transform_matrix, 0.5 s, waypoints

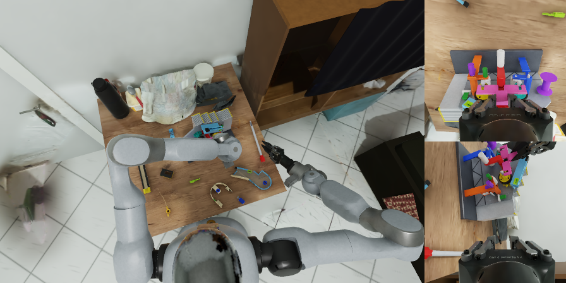R 460 -294 174, 77 57 -28, 34 0 94, 26. L 487 -35 208, 46 17 -87, -34 94 0, 22. Camera 78 -21 1264, 36 -2 -93, -8 -100 -1
right matrix: -0.536 0.341 0.772 0.460 0.821 -0.001 0.571 -0.294 0.196 0.940 -0.279 0.174; gripper: 0.026
left matrix: -0.816 -0.343 0.465 0.487 -0.299 0.939 0.167 -0.035 -0.494 -0.002 -0.869 0.208; gripper: 0.022

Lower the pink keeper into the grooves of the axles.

right matrix: -0.536 0.342 0.772 0.460 0.822 0.000 0.570 -0.294 0.195 0.940 -0.281 0.174
left matrix: -0.817 -0.341 0.465 0.486 -0.297 0.940 0.168 -0.035 -0.494 -0.001 -0.869 0.201; gripper: 0.000
